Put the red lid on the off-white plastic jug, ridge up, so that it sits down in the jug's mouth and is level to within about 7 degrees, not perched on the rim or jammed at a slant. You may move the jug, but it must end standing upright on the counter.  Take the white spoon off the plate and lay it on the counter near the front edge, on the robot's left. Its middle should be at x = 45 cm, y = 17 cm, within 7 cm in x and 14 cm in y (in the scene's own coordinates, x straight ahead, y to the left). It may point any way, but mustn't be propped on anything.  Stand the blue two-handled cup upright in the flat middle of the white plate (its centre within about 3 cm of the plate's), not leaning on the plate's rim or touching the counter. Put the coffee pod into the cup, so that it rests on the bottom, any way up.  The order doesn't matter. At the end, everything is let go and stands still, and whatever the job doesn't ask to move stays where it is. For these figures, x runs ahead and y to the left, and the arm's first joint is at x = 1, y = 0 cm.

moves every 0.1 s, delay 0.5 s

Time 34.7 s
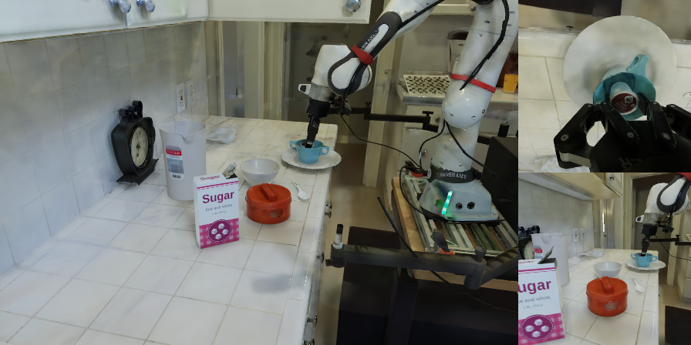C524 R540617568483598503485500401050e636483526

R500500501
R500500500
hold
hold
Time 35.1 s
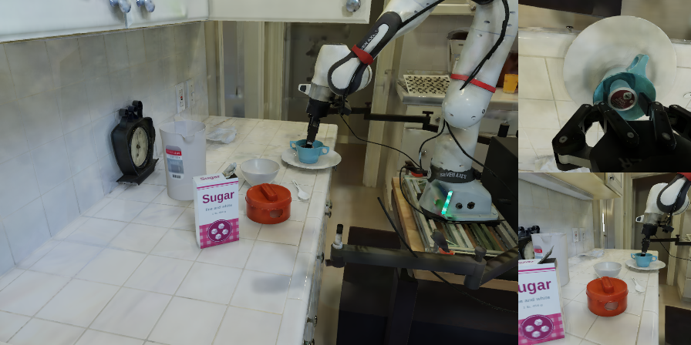C524 R540617568483598503485500401055e636483526

hold
R500487501
R502475501
R501463497500502498500
R500454493500504497500
R491457476498510489492
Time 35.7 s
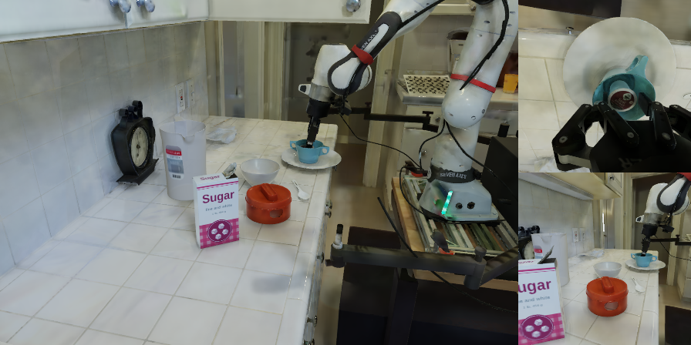C524 R540617568483599503485500401056e636483526

R482463461497516482492
R470474446494523475493
R460485438491527471500
R451495435486529469500
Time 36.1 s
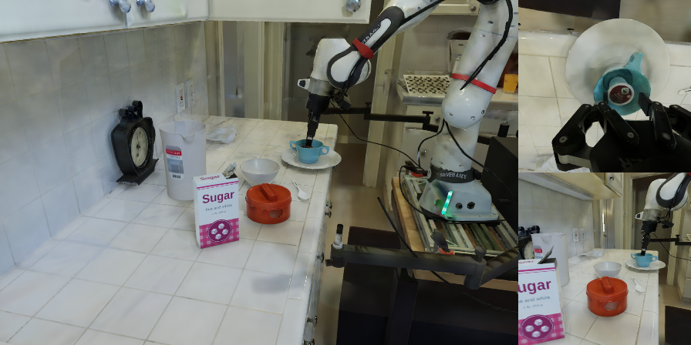C524 R540611568485599502485499401056e639483524

R445504434483530468500
R441509431478531468500
R439511428475532469500
R439510426472532471500
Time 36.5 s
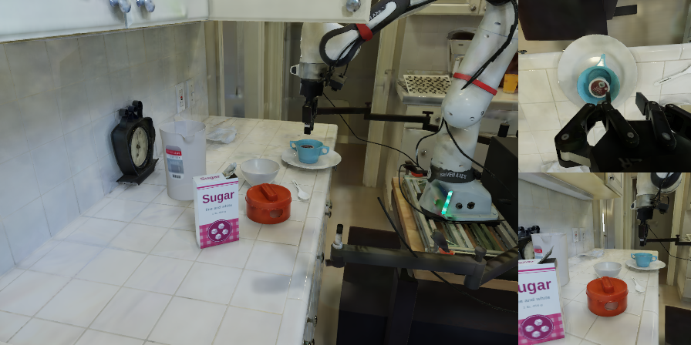C524 R538597555503600498468500405047e639483522

R439509425471531473500
R441508424470531475500
R442508422469530477500
R450513426471527481500
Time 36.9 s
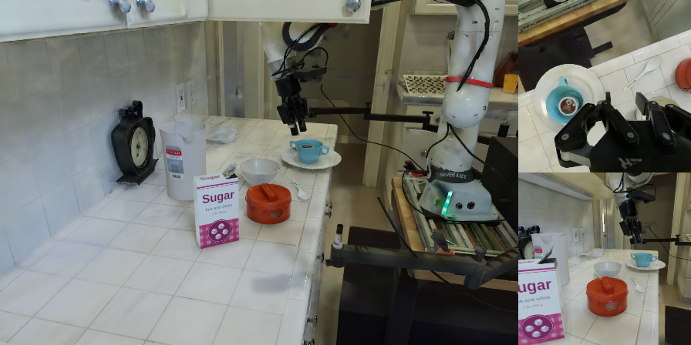C524 R528593534530593479441501419047e619487529

R457518431474524485500
R471523446482517489500
R479527458489512493500
R486526471495509496500
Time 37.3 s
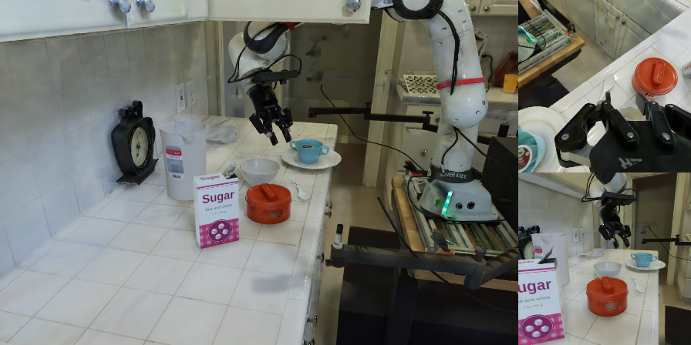C524 R515594515540575447421499439047e599498537

R490525478498507497500
R493520485500505498500
R494517489501505498500
R494515492501505498500
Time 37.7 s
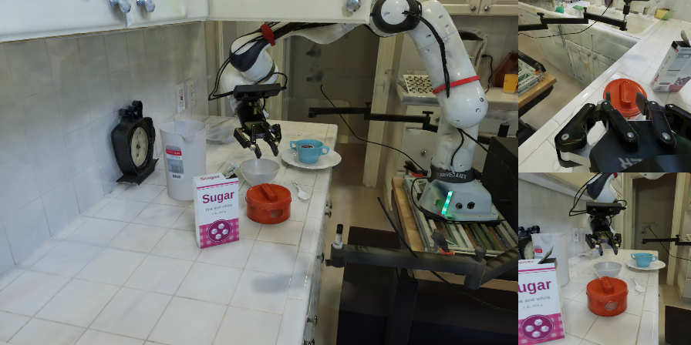C524 R504596493535549420408499460047e587508541

R494514493501505498500
R494514493501505498500
R494514493501505499500
R496513494501504499500
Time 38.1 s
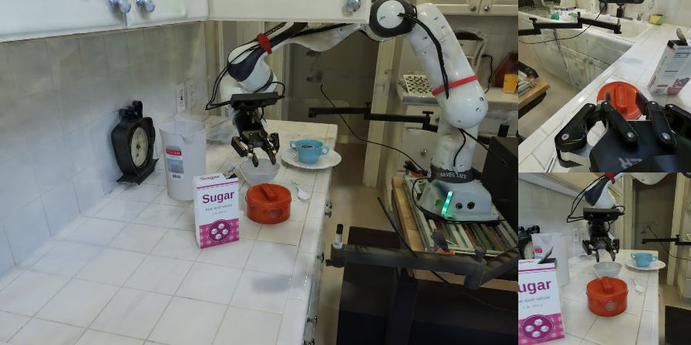C524 R503600488533545417407499462047e585511542

R498510496
R499506499
R499502501
R500499502
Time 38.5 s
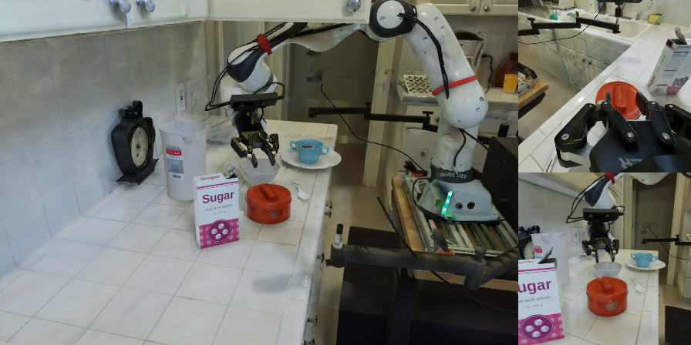C524 R502600488532545417407499464047e585511541

R500498501
R500498501
R500498500
R500498500
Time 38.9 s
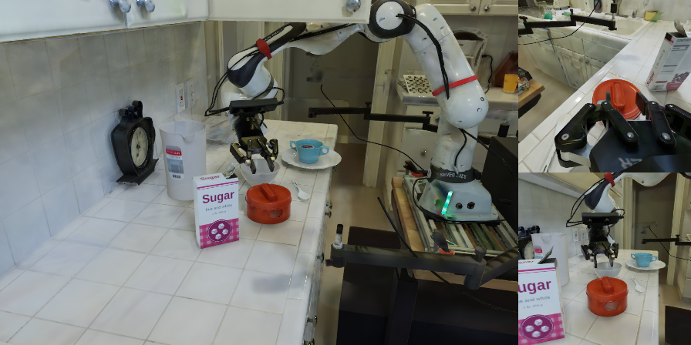C524 R502604486530545416406501466047e584511541

R500498500
R500498500
R500498501
hold
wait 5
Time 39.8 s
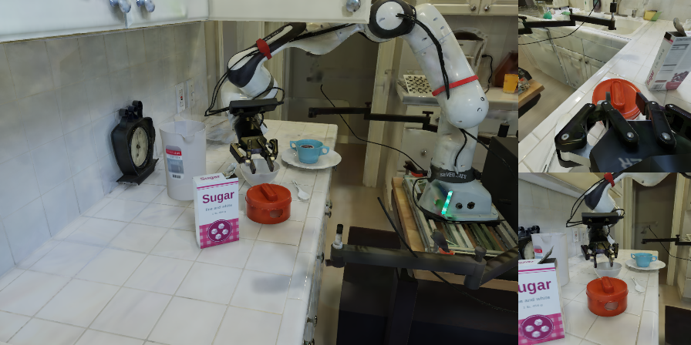C524 R502604486530545416406501466047e584511541

R505505488
R509510476499501500500
R513515467
R515519463
R514521472
R511520482
R507517492
